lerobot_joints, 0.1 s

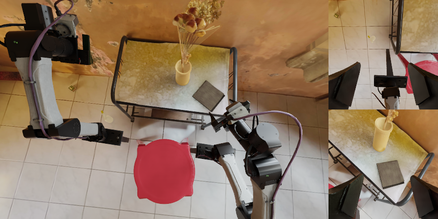R joints 20 27 55 -47 -15 -22, 168 -218 962, 77 55 -32, 63 -73 27, 87. L joints 12 85 111 -87 5 9, 276 359 980, 50 2 -87, 3 -100 -1, 87. Camera -11 -10 1574, 22 1 -97, 15 -99 2
{"right_j1.pos": 19.6, "right_j2.pos": 26.9, "right_j3.pos": 55.3, "right_j4.pos": -47.4, "right_j5.pos": -15.0, "right_j6.pos": -22.1, "right_grip.pos": 100, "left_j1.pos": 11.8, "left_j2.pos": 85.1, "left_j3.pos": 111.3, "left_j4.pos": -86.6, "left_j5.pos": 4.7, "left_j6.pos": 8.8, "left_grip.pos": 100}

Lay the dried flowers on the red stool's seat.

{"right_j1.pos": 25.5, "right_j2.pos": 21.9, "right_j3.pos": 44.0, "right_j4.pos": -25.7, "right_j5.pos": -16.7, "right_j6.pos": -22.9, "right_grip.pos": 100, "left_j1.pos": 11.8, "left_j2.pos": 85.1, "left_j3.pos": 111.3, "left_j4.pos": -86.6, "left_j5.pos": 4.7, "left_j6.pos": 8.8, "left_grip.pos": 100}
